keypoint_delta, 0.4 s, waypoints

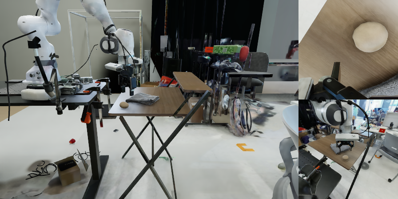R -124 280 1049, 0 100 -1, -59 1 80, 88. Camera 357, 0 28 96, 100 0 0

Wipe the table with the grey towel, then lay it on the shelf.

R620441605537501541462498463
